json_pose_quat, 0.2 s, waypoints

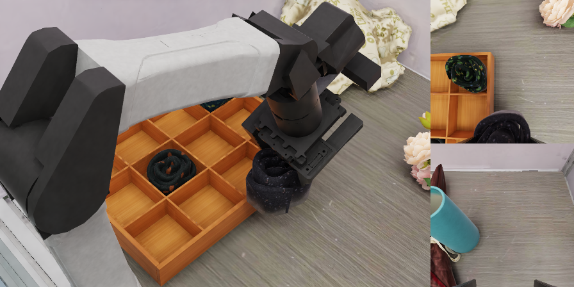R 329 -302 216, 72 0 -70, 0 -100 0, 74. L 310 317 123, 46 11 -88, 1 -99 -11, 67. Camera -121 2 701, 48 51 -72, 73 -68 1
{"right": {"position": [0.329, -0.302, 0.216], "rotation": [0.001, 0.921, -0.001, 0.390], "gripper": 0.074}, "left": {"position": [0.310, 0.317, 0.123], "rotation": [0.057, -0.970, 0.008, -0.235], "gripper": 0.067}}

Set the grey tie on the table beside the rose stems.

{"right": {"rotation": [0.001, 0.921, -0.001, 0.389]}, "left": {"position": [0.314, 0.291, 0.117], "rotation": [0.067, -0.966, -0.021, -0.247], "gripper": 0.064}}
